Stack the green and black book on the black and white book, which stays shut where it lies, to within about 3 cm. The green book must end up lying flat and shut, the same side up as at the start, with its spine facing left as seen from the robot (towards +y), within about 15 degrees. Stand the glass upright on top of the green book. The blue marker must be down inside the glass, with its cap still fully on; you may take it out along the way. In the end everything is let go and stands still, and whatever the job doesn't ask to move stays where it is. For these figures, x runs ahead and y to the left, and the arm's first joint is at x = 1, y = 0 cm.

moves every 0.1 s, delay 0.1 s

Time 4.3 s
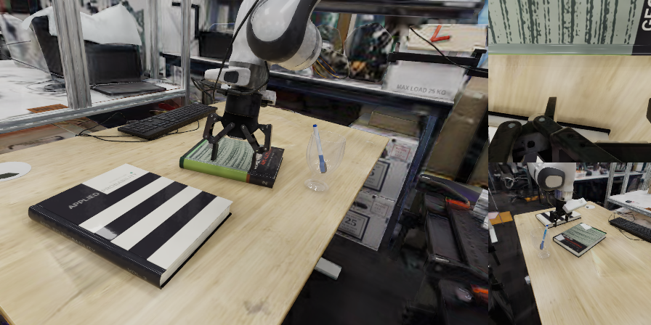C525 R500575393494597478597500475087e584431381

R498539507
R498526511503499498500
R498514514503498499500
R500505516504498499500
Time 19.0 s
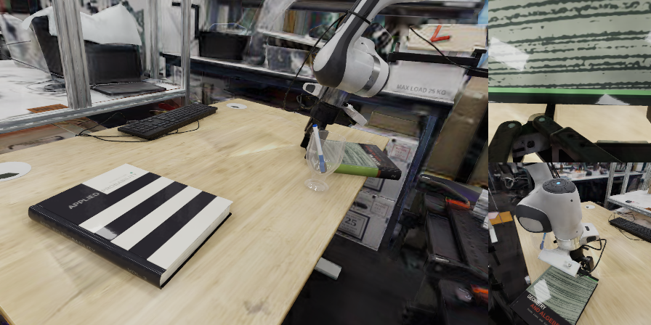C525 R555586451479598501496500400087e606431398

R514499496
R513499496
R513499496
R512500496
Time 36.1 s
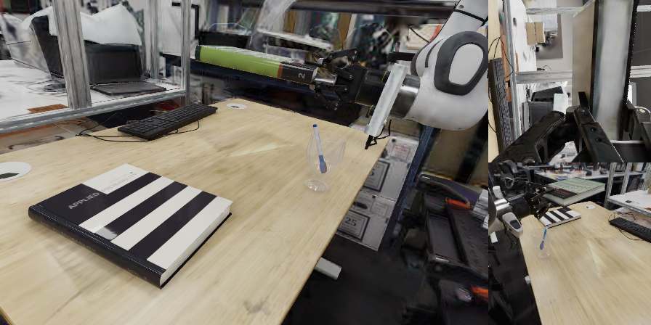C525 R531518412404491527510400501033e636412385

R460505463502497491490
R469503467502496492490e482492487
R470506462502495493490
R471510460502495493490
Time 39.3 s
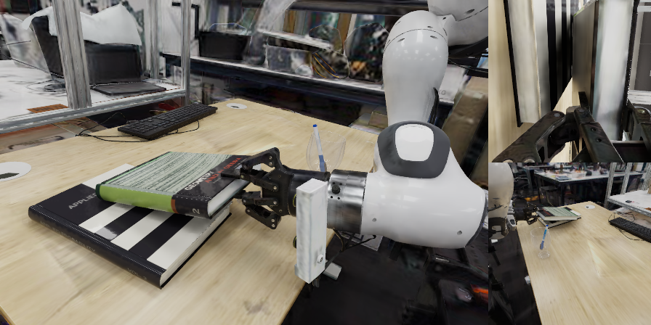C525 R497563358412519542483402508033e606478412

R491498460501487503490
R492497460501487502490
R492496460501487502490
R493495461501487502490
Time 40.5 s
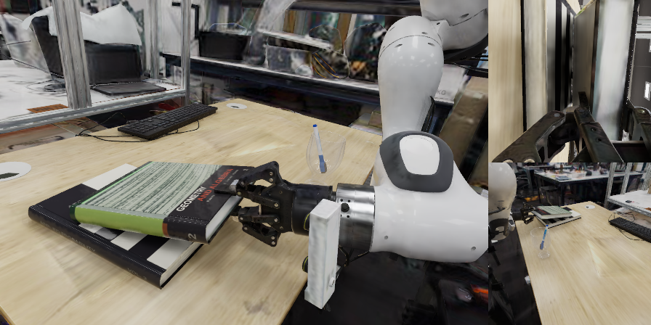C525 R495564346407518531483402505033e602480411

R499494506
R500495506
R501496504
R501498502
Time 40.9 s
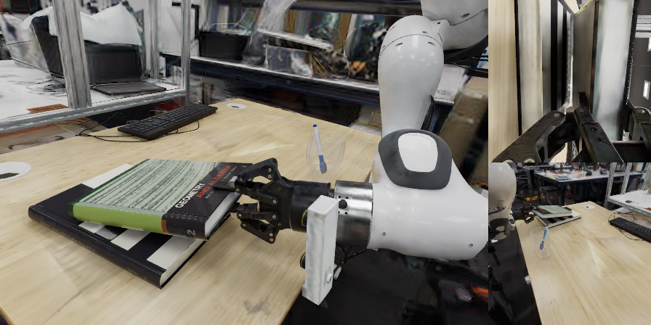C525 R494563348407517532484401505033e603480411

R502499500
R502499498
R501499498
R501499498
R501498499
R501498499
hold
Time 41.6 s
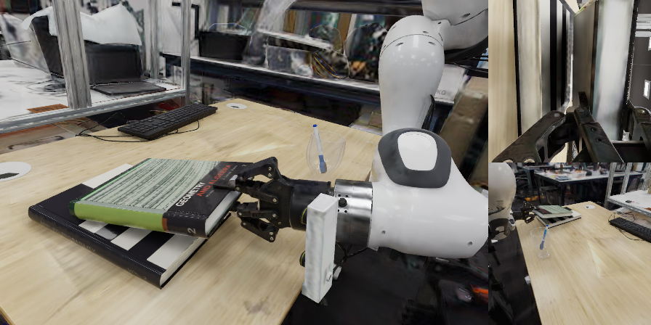C525 R494562348407517532484401505033e603480411

hold
hold
hold
hold
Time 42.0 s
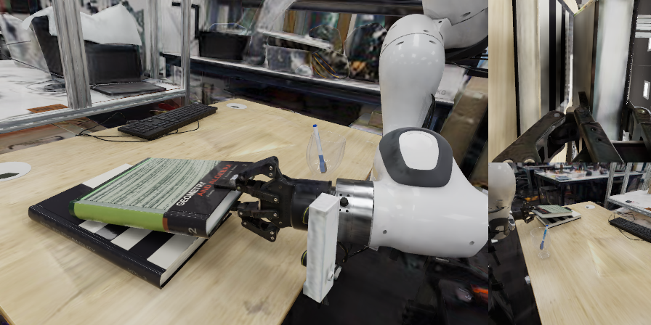C525 R494562348407517532484401505033e603480411

hold
hold
hold
R500501500499500500540
R500501500499500500540
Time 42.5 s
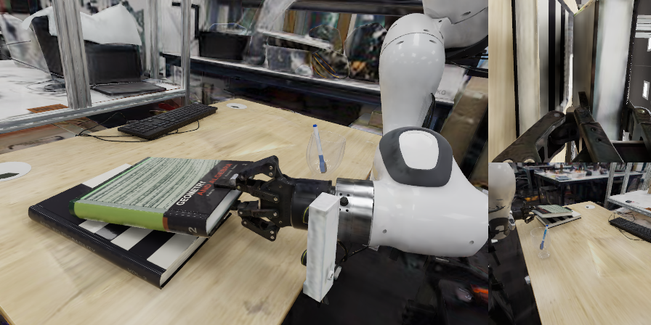C525 R494562348407517532484401504033e603479411

R500501500499500500540
R502506501499501499540
R505511501499501498537
R506513501498501498527
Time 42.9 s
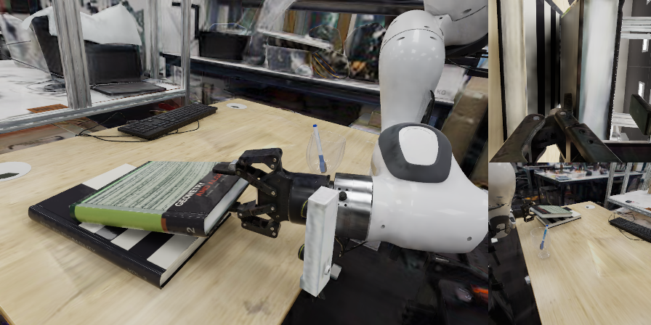C525 R493559348406514531486401503065e603478411

R506513500498501498518
R505511500498501498508
R503508499
R501505498
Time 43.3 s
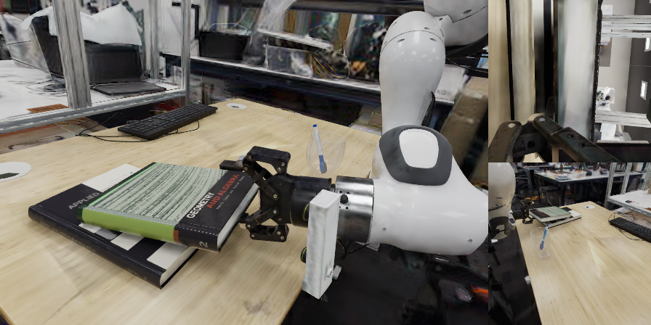C525 R494561348406516532485401504087e603478411

R500504498
R500504498
R500503498
R500503499
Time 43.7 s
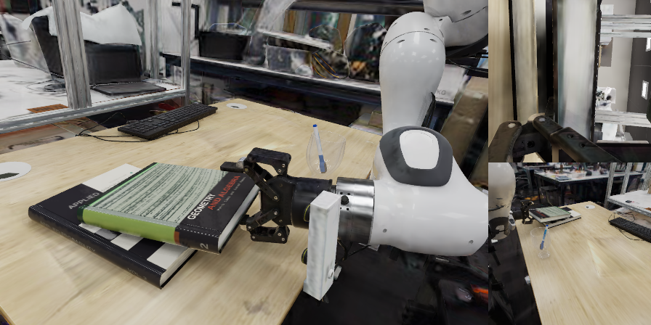C525 R495561348407516532485401505087e603479411

R499502500
R497506502500501497500
R495510503500501495500
R492514504499500494500
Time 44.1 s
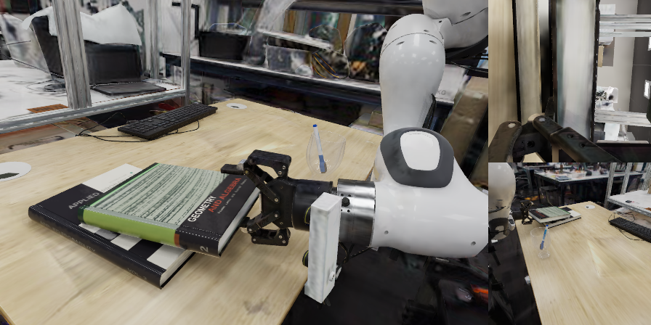C525 R495563348407518532484402506087e603480411

R489516504499500493500
R486518504498499492500
R484518504498499491500
R482517505498499491500
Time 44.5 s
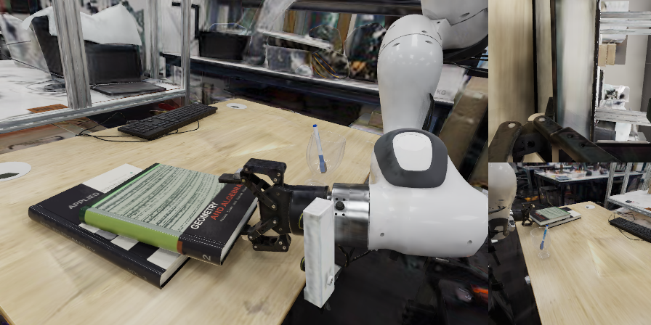C525 R495569348409526532476403509087e602480411

R481516505499499492500
R480514506499498492500
R480514506499498492500
R484511506499499494500
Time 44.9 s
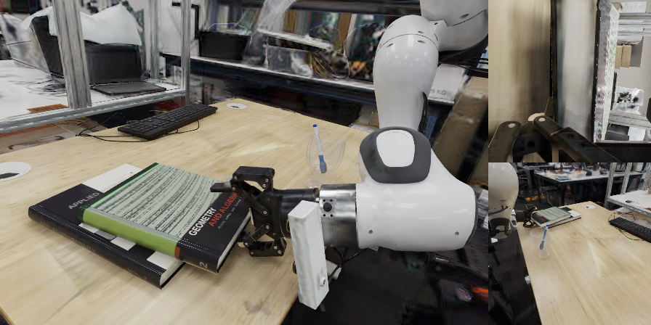C525 R492572348410532531470405510087e603482411

R488510507499500495500
R491509507499500497500
R491508505
R502507501
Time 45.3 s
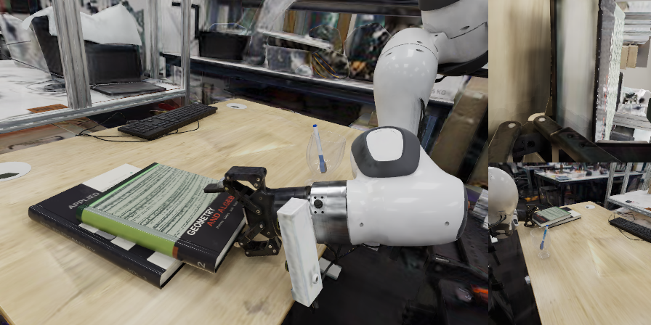C525 R491573349411534531468406512087e606487412

R512506497500498497500
R525505493e499485501
R536504489e498480501
R538497493501499499500
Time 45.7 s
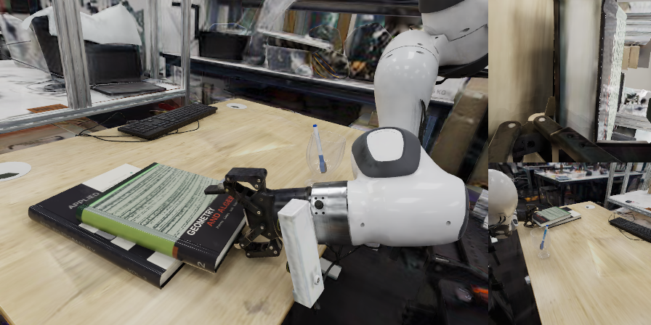C525 R492574347412535531467406512087e607487412

R535489501
R526479510502500503500
R519473517502500504500
R513472520502499505500e514462506
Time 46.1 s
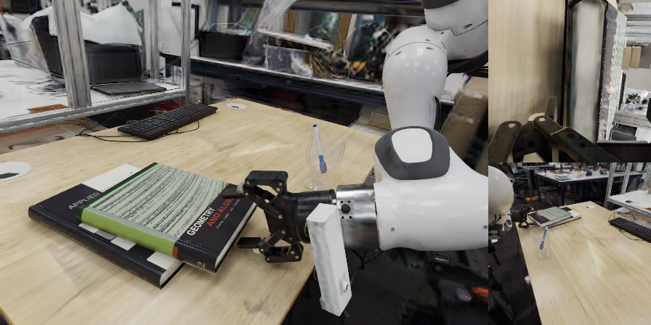C525 R499572345412536531466407511087e608484413

R509472520502499505500
R497478517501499505500
R486485513501499504500
R474490511501498504500
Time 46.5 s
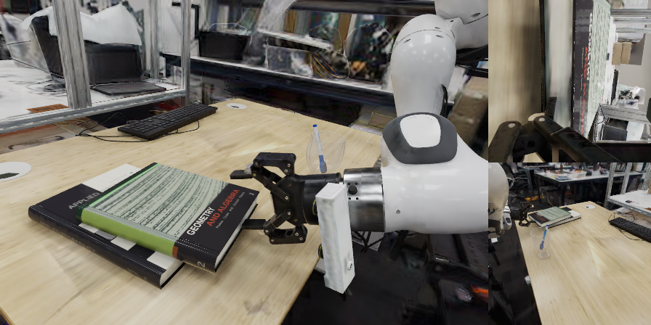C525 R500566350411532532469405510087e612479414

R466492512501498504500
R468494510501498504500
R467497510501499503500
R469500508
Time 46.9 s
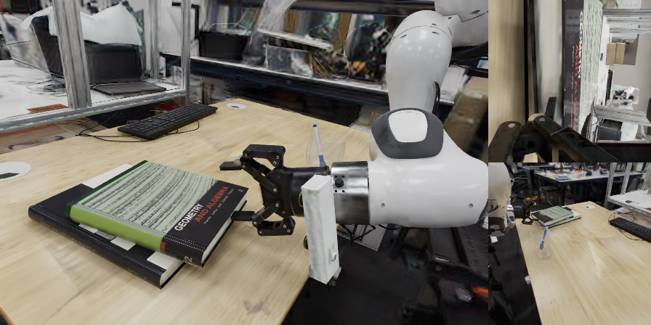C525 R495563352410529532472404509087e610478414

R471501507499499502500
R474502507
R477503506
R479504506
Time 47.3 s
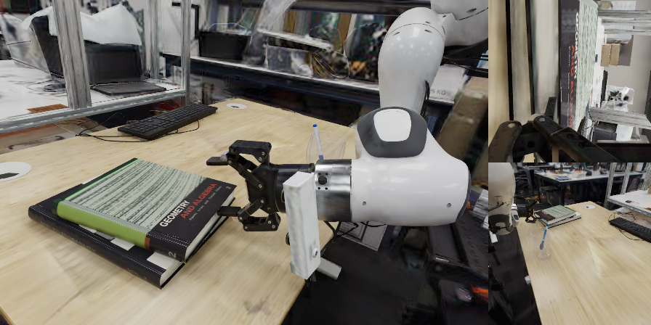C525 R490562353409527532474404507087e607478413

R480505506499499500500
R480506506e488498495
R480505506
R481506505
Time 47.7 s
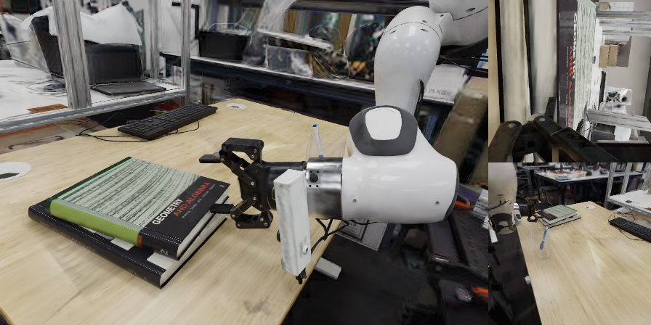C525 R487562354409526532475403507087e606478413

R484506505e489500496
R487506504e490499496
R489506503e491498496
R490506503e491498497
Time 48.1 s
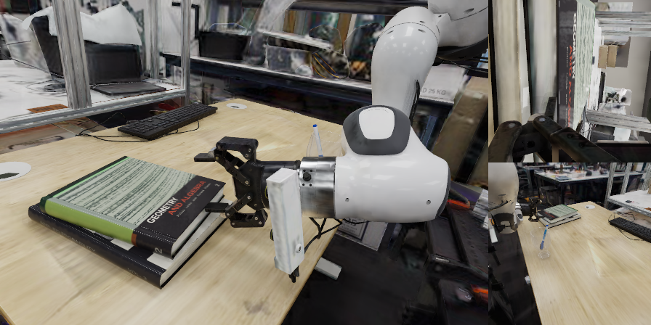C525 R485562354409526532475403507087e605479412

R490506503e491497497
R491505503e491497497
R494505503e492497497
R497506502e493497497
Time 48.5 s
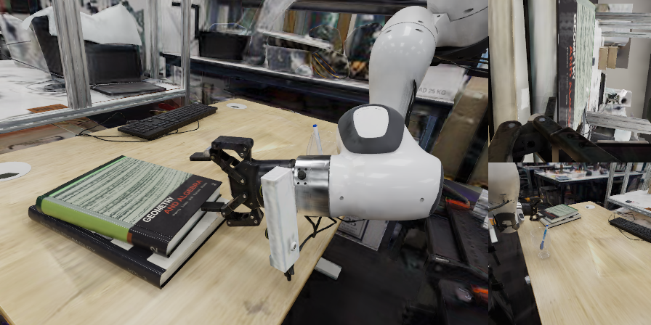C525 R483562355408526531475403507087e605479412

R500506501e494497498
R501506501e495497498
R502506501e495497498
R502506501e495497498
R502506501
R502506501
R502506501
R502506501
R502506501
R508505499499500500500
R515504496499499500500
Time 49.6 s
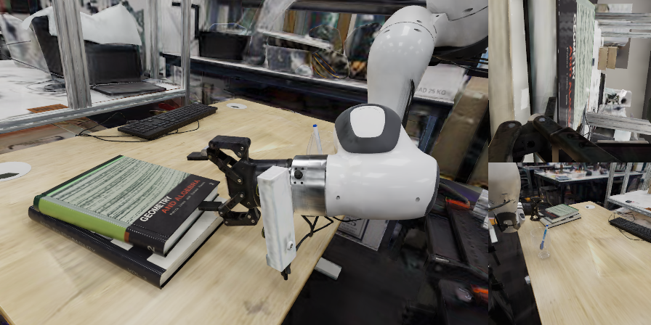C525 R482562355408525531475403507087e604479412

R523498493500496501500
R530491489500493501500
R531473488501489503500
R532456491501485503500
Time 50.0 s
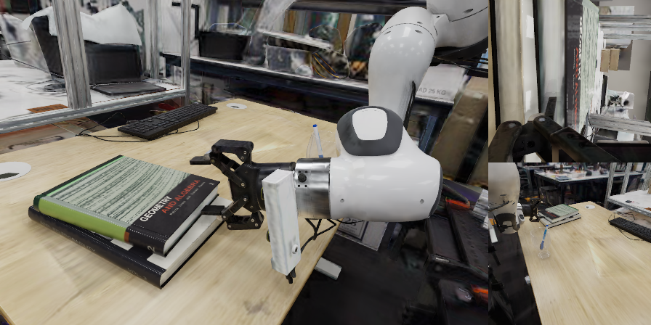C525 R484563353408526528475404508087e607477413

R529442496502481504500e539426505
R526433499502477505500e542414500
R527439500503474506500
R528448500503472506500
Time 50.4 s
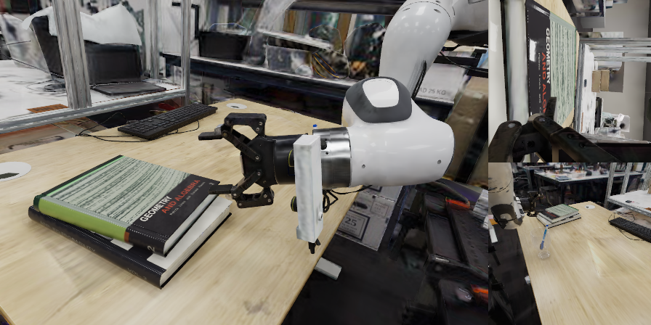C525 R486550352404523513477403507087e615468415

R530460499503471506500
R529467499502471506500
R526472499502472505500
R523474500502473505500
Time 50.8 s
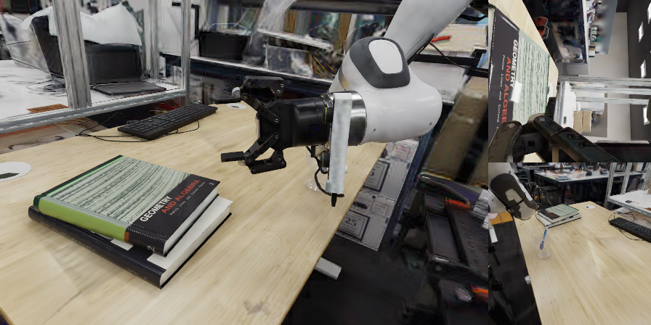C525 R490537353402516485483401501087e626455414

R520474500501473506500
R519473499500473506500
R519476500501474505500e532503500
R521479502502475503500e524484494
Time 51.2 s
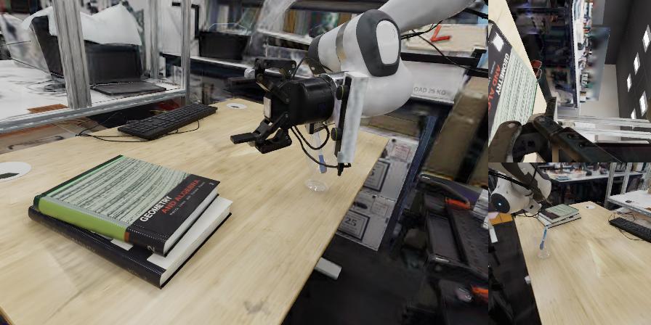C525 R494530355410513459488401496087e635453414

R528488503505476499500
R536497503509476494500
R544504502512476490500
R552510502515475487500
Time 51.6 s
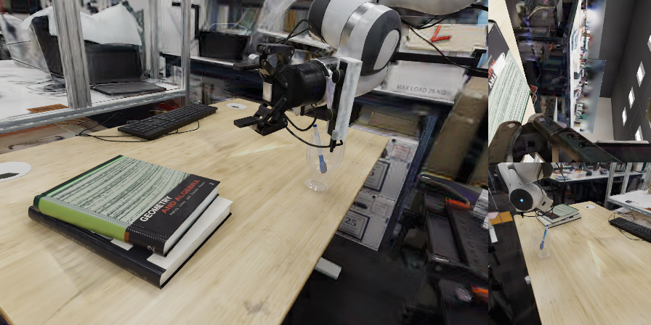C525 R496526362419514443490401490087e639449412

R557516502517474484500
R559519503517474483500
R560521506517474482500
R559522508518473482500
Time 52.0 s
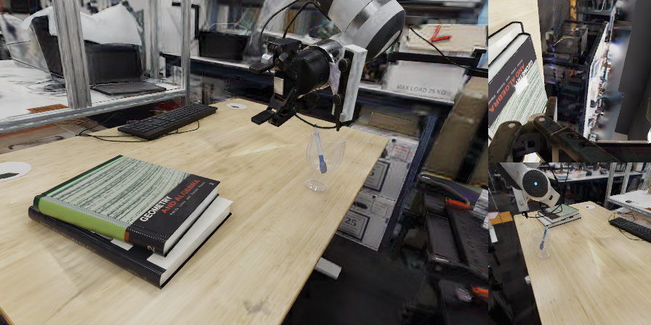C525 R505528367433530433483405474087e636432404

R559522509518474482500
R558521510518475482500
R557518510520477483500
R557516511521478484500
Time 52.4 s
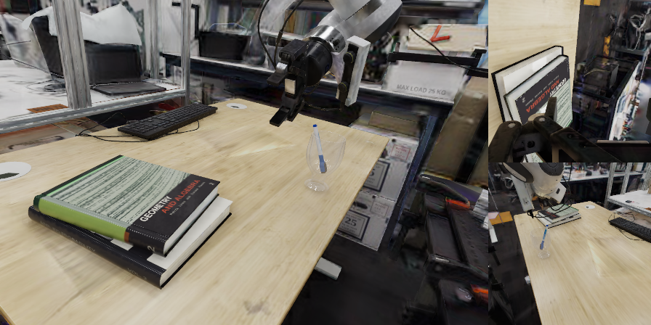C525 R514532372451550428479414454087e630419393

R557513510523480486500
R557512510524482488500
R559512510525483489500
R562513509526482489500
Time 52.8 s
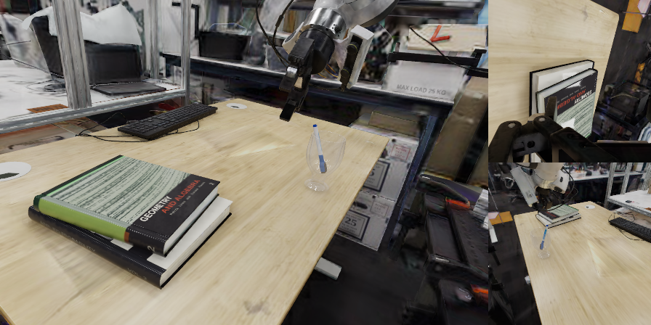C525 R520533378464568436480427434087e626411383

R565515509527482489500
R567517512529483489500
R568519515530484489500
R569521517530485489500
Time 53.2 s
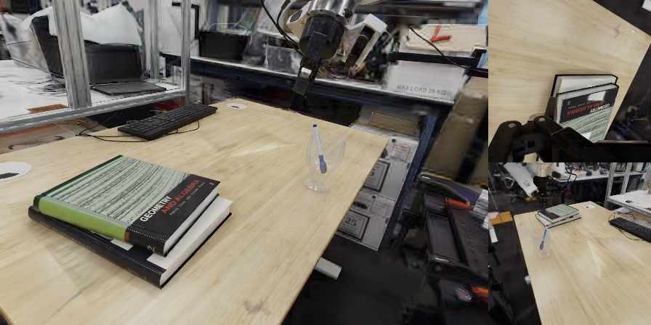C525 R527532382474584452489449415087e620402362

R570521520530486490500
R570521523530486490500
R569518525527488492500e478503407
R566515525523490494500
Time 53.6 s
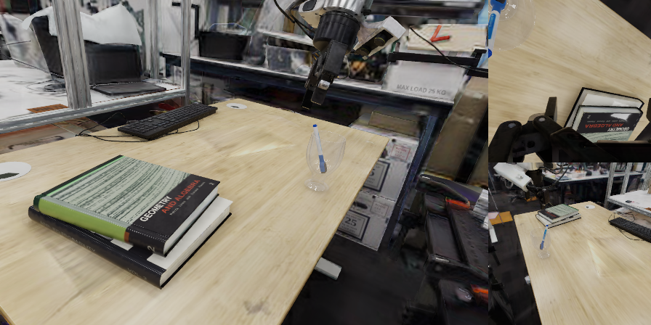C525 R535534386480594471497470405087e614398341

R561513522518492497500
R555512517512494498500
R550512512508495498500
R545512509505495498500
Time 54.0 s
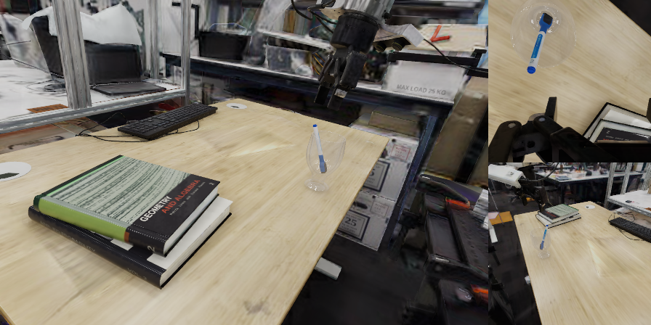C525 R545535393481597489503489401087e612399326

R541512506503496498500
R539512504502496498500
R538512503502496498500
R538512502502496499500
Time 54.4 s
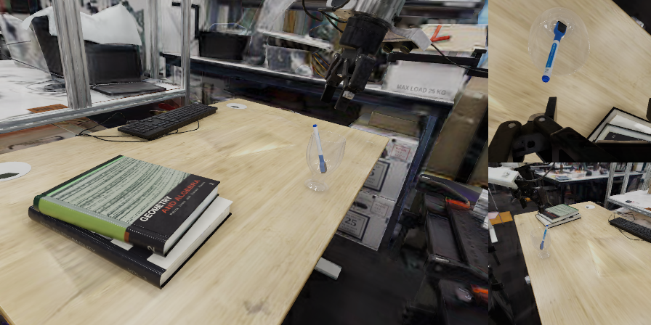C525 R548535396479597492505493400087e612399324

R538512502502497499500
R535512499501497498500
R533512497500497496500
R530512496500498496500
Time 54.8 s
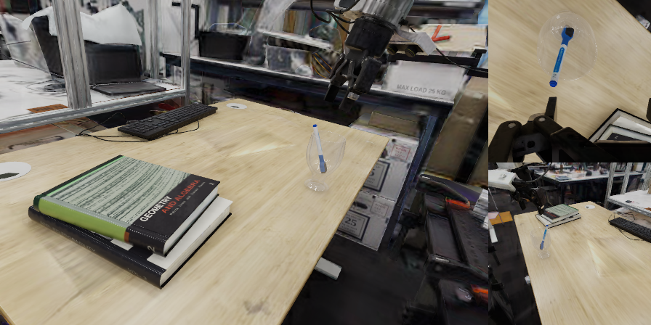C525 R550535398476597494506496400087e613399324

R529511495500498496500
R529512495499498496500
R529512495499498496500
R526510496499498496500
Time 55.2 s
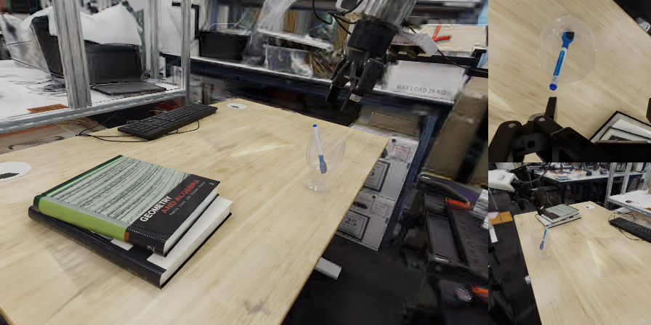C525 R552536398477597495507496400087e613399323

R517506497499499497500
R509502498
R502499499
hold
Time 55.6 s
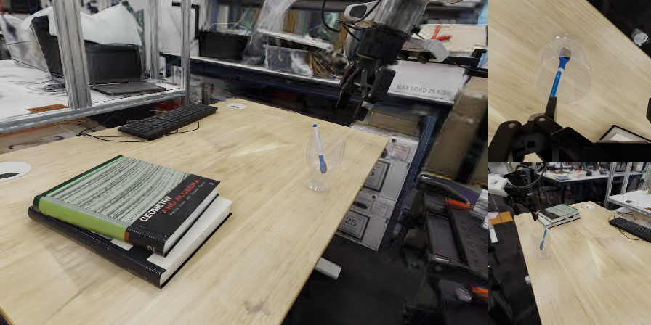C525 R558539397480598495508496400087e613399322

R498499499
R498499500
R497500500
R497500501
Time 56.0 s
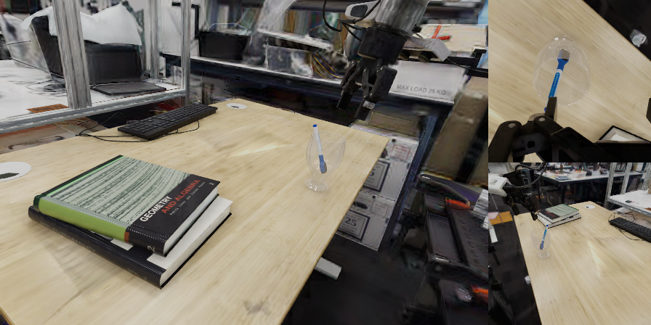C525 R558538397481598494508496400087e613400321

R496499501
R496500500
R497500500
R498501499
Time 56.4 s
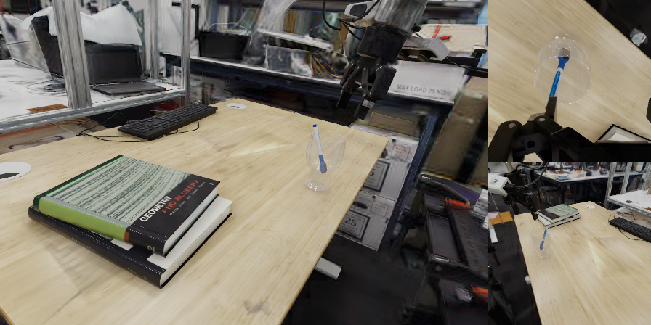C525 R558538397480598494508495400087e613400321

hold
hold
hold
hold
R498507500499500500460
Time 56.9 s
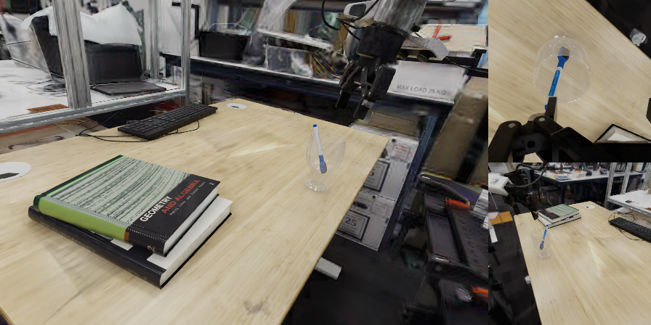C525 R557538397480598494508495400087e612400322

R497513500499500501460
R495521501500500501460
R494528503501500501460
R493531502500500501470
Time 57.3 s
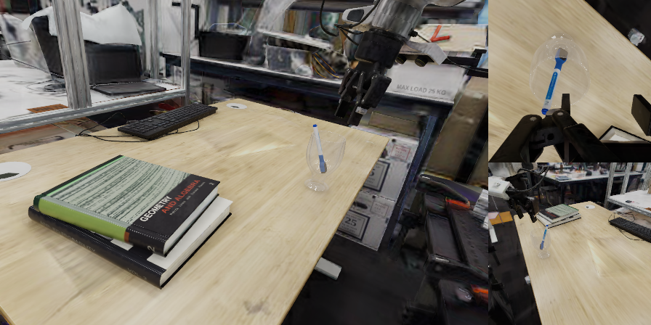C525 R557541396481598493508495400059e612399327

R493532501499501501481
R492530500499502502491
R491528499499502503500
R492522496499502503500
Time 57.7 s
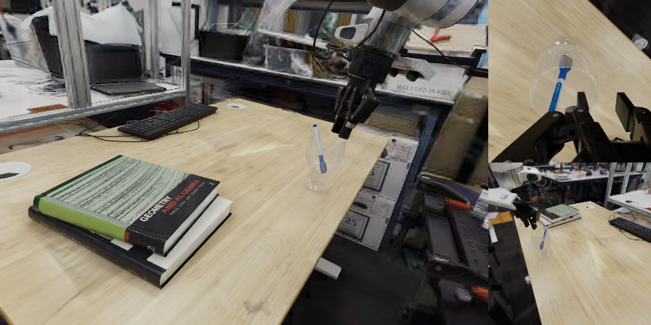C525 R556550398482598494510495401034e615398346

R494520494499502503500
R497518494
R499517495
R500515494
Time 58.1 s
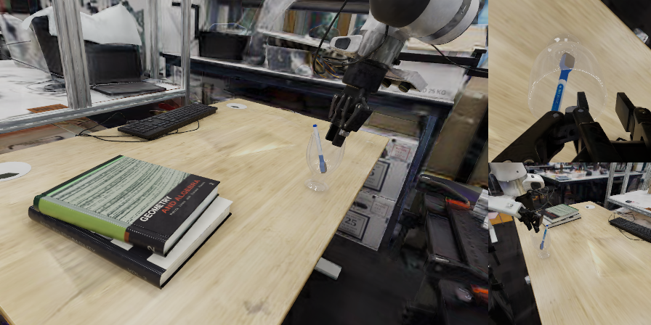C525 R554554398479598492510494401034e619400359

R500514494
R500514494
R501514495
R501511495
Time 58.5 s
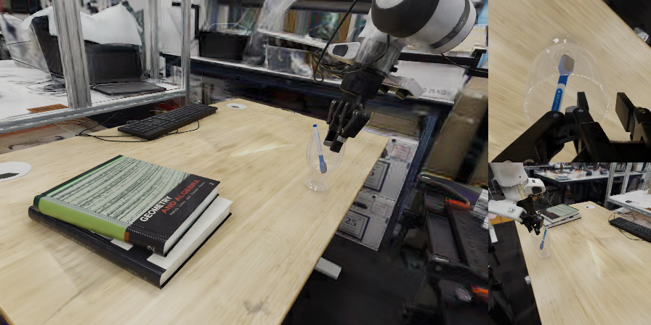C525 R554557397479597491509493401034e620402365

R501508495
R501505496
R501504497
R501503497
